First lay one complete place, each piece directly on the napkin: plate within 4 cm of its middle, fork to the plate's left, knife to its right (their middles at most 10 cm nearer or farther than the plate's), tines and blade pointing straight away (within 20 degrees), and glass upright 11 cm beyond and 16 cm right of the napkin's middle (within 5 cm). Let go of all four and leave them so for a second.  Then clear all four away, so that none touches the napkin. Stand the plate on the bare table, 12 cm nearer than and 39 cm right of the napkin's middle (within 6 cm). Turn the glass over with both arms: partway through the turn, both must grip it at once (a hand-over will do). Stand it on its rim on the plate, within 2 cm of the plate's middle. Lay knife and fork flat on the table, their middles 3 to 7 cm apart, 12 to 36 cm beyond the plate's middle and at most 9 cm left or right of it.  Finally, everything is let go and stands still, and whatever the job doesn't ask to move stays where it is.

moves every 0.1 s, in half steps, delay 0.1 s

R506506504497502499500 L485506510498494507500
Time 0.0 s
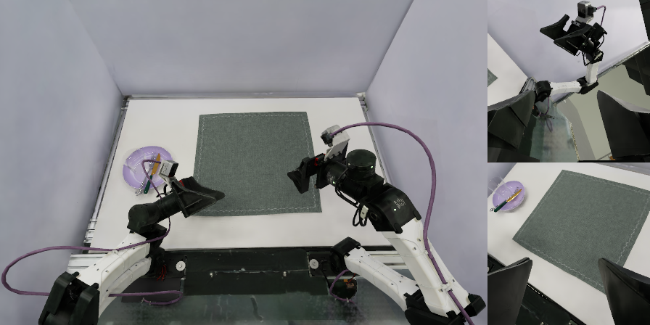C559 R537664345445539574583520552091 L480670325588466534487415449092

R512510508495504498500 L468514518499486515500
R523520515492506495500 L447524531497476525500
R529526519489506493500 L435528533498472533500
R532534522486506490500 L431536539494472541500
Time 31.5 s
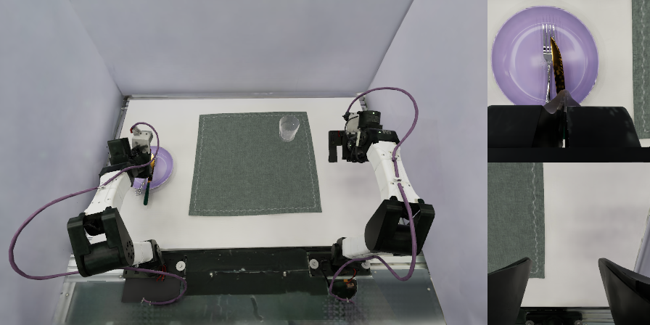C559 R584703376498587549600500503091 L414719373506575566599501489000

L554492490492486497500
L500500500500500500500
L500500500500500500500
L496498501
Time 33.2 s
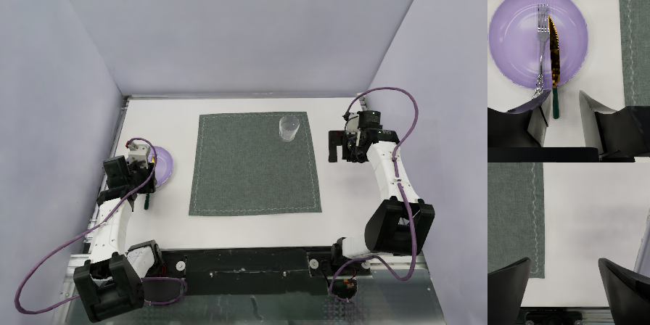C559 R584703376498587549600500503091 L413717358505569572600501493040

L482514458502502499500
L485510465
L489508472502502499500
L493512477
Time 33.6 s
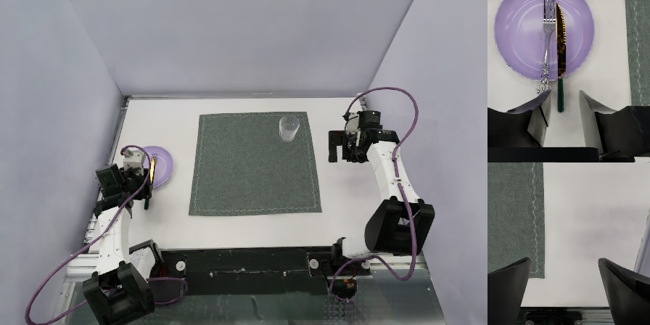C559 R584703376498587549600500503091 L409718354504567574600501494040

L495514474502502499500
L493510477
L494510479
L493508481502502499500
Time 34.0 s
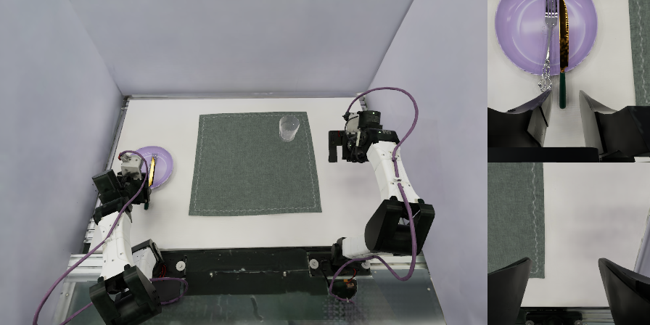C559 R584703376498587549600500503091 L408719351503566575600502494040

L496510482
L499508485
L503506490
L503504492
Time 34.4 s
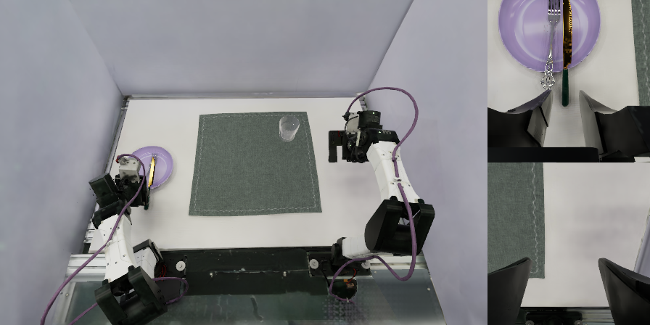C559 R584703376498587549600500503091 L407719350503565576600502494040

L503506492
L502504493
L501504491
L502504493
L502504495
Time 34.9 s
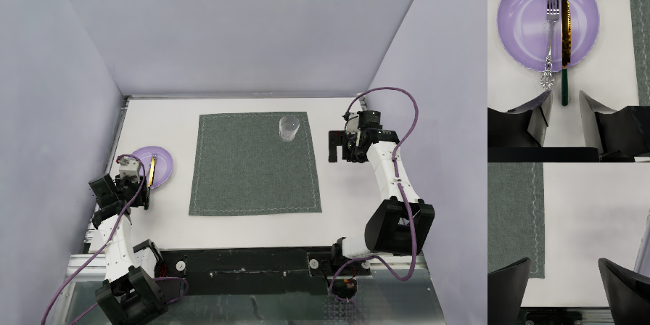C559 R584703376498587549600500503091 L407720349504565576600501494040

L503504497
hold
hold
hold
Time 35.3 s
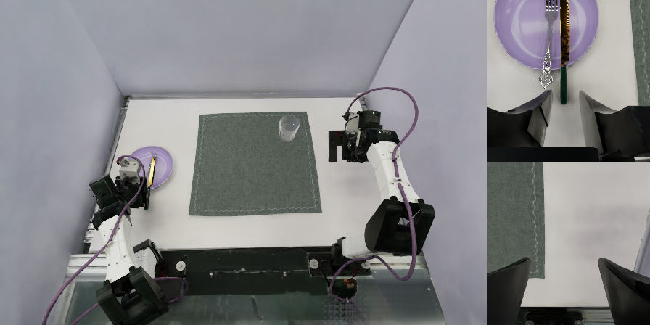C559 R584703376498587549600500503091 L408720349504566575600501493040

hold
L496516501500502500481
L494536500500502500481
L493554503500502500486
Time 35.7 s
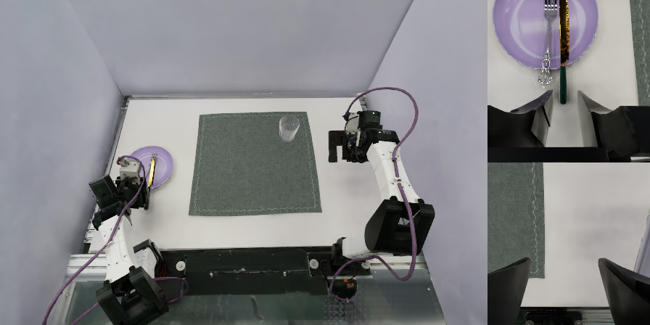C559 R584703376498587549600500503091 L408723348505567574600500493022

L488556509503504503500
L487530516508504505500
L484518525511504507500
L484510532514502508500
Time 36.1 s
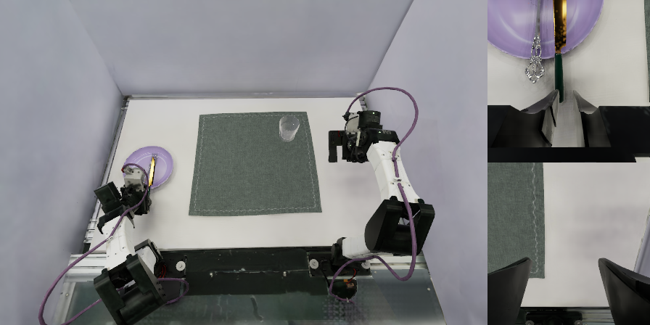C559 R584703376498587549600500503091 L408732346507569572600498492022

L488512530511502507500
L490510530508502505500
L490502531508500505500
L490502531508500505500
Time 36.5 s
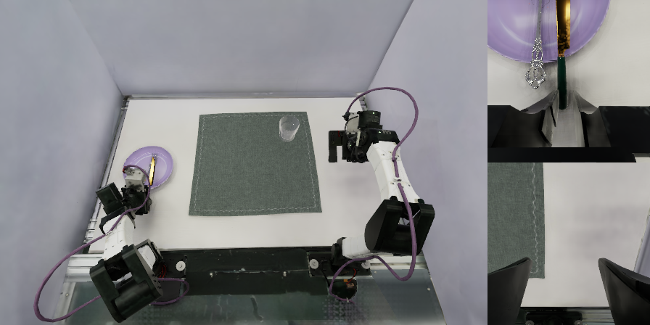C559 R584703376498587549600500503091 L407735348507568573600498492022

L495500526508500503500
L494502524506498504500
L494504524506498504500
L495506526505498502500
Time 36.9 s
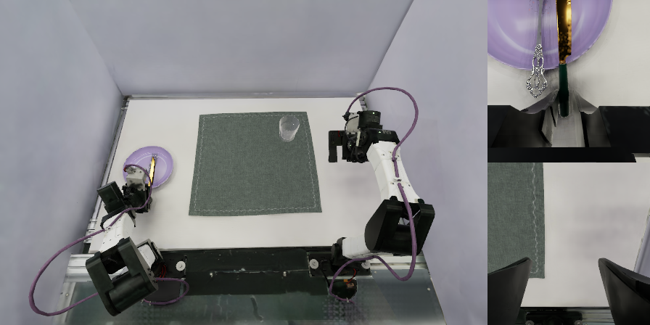C559 R584703376498587549600500503091 L407736351508567574599500489022

L493504520505496502500
L491498516505494502500
L492494514505494502500
L492494514503494503500
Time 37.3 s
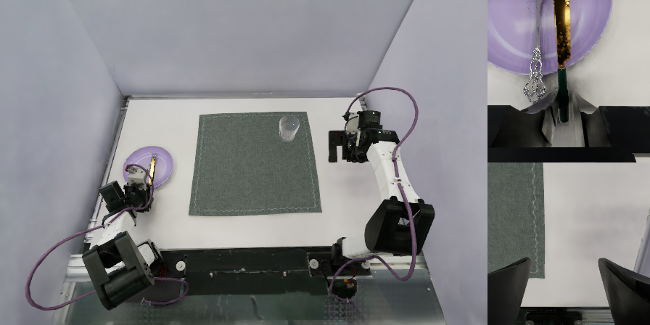C559 R584703376498587549600500503091 L407737352509566574599500489022

L493494511503494503500
L493496511503494503500
L493496509501494502500
L493498505
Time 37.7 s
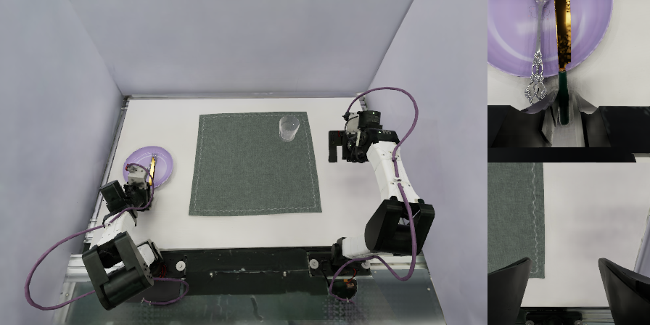C559 R584703376498587549600500503091 L407737353507565575600501490022

L496500501
L496498501
L499498503
L499498503
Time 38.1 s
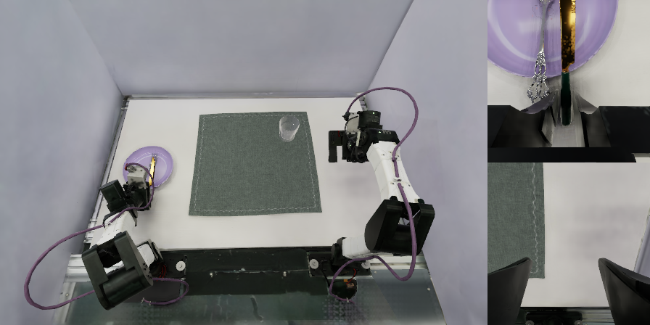C559 R584703376498587549600500503091 L406737353506566575600501492022

L499496503
L499496503
L499496503
L499496503
L499496503
L499496503
L499496503
L499496503
L499496503
L499496503
hold
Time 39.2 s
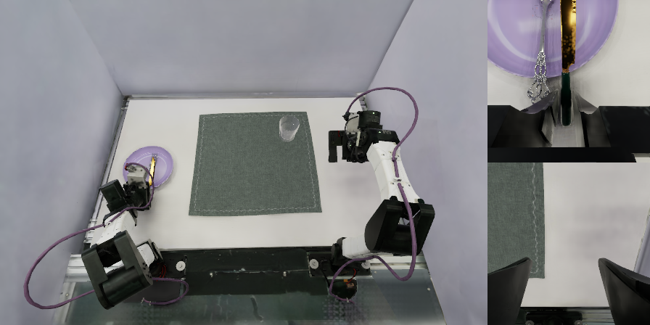C559 R584703376498587549600500503091 L406737353506566575600501492022

hold
hold
hold
L502500499500502500479
L502500499500502500479
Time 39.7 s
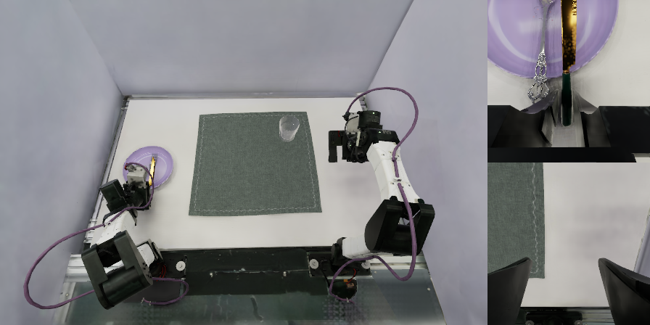C559 R584703376498587549600500503091 L406737353506566575600501492013

L502500499500502500488
L502500499500502500489
L502500499500502500489
L502500499500502500489
hold
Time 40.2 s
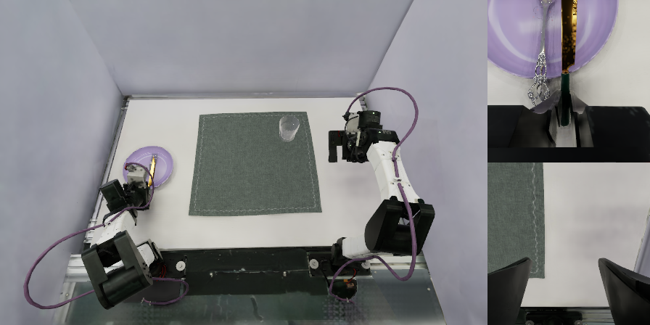C559 R584703376498587549600500503091 L406737353506566575600501492013

hold
L503474501
L504448500
L510418503
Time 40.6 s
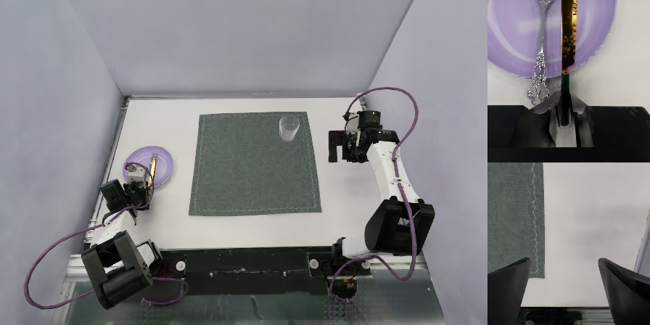C559 R584703376498587549600500503091 L406735353506566575600501491013

L517406500
L550432496492498495490
L574466491484494491490
L577492488481490488490
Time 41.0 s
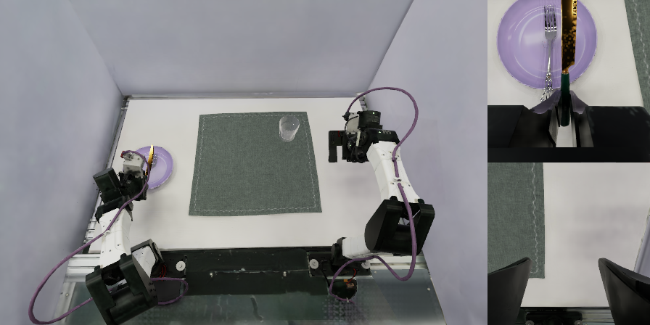C559 R584703376498587549600500503091 L412719357510562578599504484013

L571506490479484491490
L561508498485478493490
L567506507488478496490
L541504508493476498490
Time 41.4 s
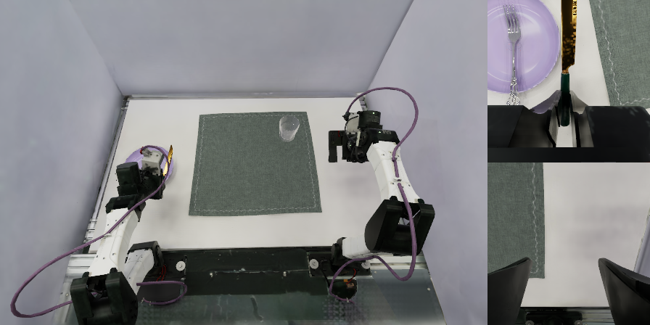C559 R584703376498587549600500503091 L428720356516568571598498480013

L537502514493474498490
L541500519496472500490
L560498522496476500490
L546498521499478498490
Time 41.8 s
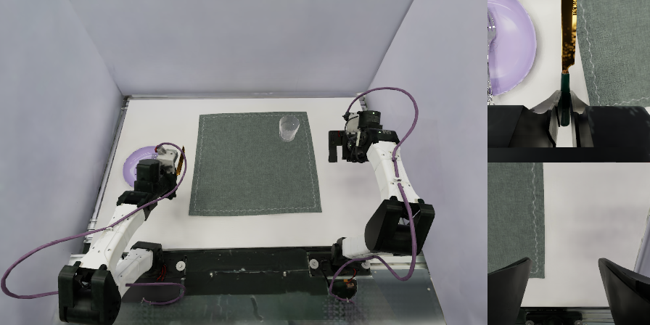C559 R584703376498587549600500503091 L439721356516573567598496481013

L540496526501476497490
L545492530503474497490
L565490535503478497490
L553488531506480498490
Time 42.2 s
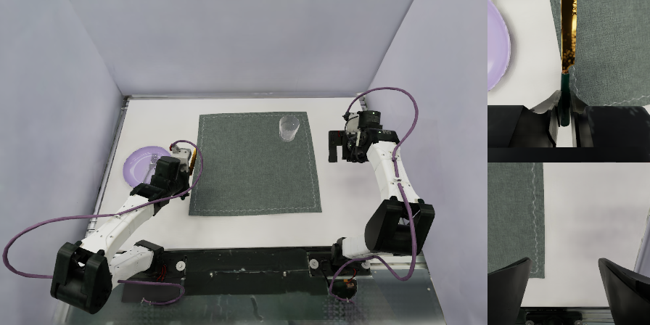C559 R584703376498587549600500503091 L449722357515576563598495483013

L549488533507478497490
L553488533507476497490
L572490537505480496490
L555492533505482496490
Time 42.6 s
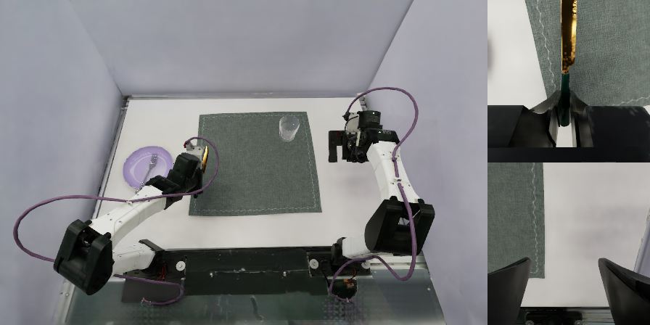C559 R584703376498587549600500503091 L460722359515578561598494484013

L551492532505480496490
L554492531505480496490
L575492534505482496490
L557496526504484499490
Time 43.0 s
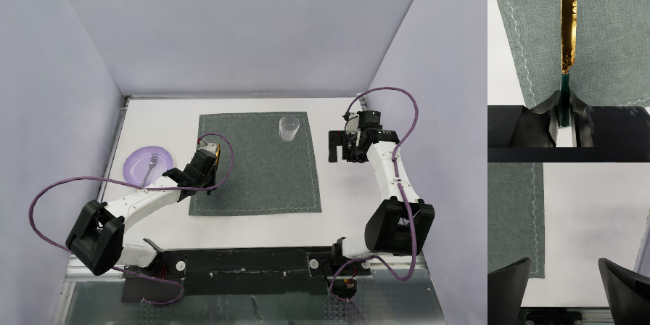C559 R584703376498587549600500503091 L472722362516579560598491485013

L552498523502482499490
L552498523502480499490
L567498526500482500490
L550502520501484502490
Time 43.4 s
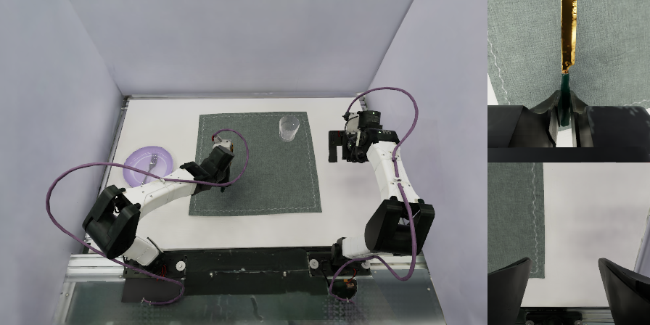C559 R584703376498587549600500503091 L484722364518579558598489486013

L547506517501482502490
L548506518499482503490
L566504522499484503490
L548504518501486502490
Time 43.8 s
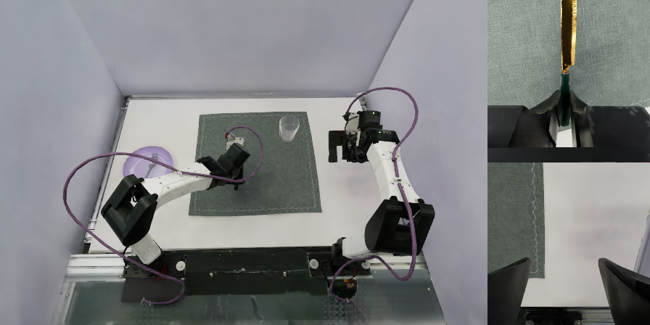C559 R584703376498587549600500503091 L495722367518581556598487487013

L546506515500484504490
L546506515500484504490
L566504522499484503490
L547508517500486504490
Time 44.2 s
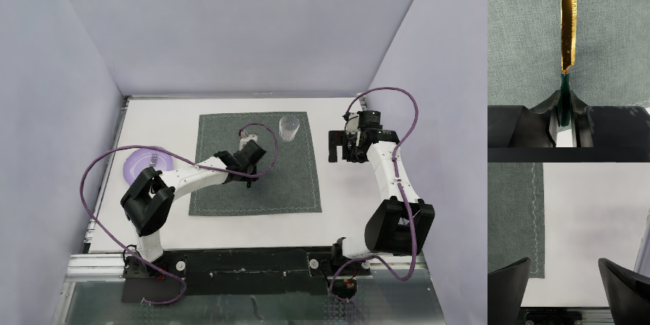C559 R584703376498587549600500503091 L507722369520582554598484488013

L544512513498486505490
L546510515498486505490
L565508518497486503490
L547510512500488504490
